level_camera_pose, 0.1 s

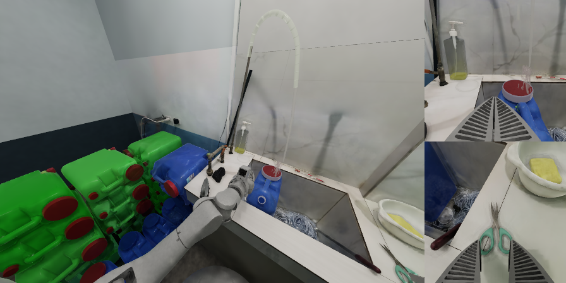R 702 587 107, 11 87 49, 98 0 -21, 51. L 219 495 499, 54 31 78, 82 0 -57, 0. Base. Camera 637, 0 50 87, 100 0 0
R676647277511587549598500479051 L555624375554531578582500443000 B500500500

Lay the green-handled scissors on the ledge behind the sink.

R676647277511587549598500479091
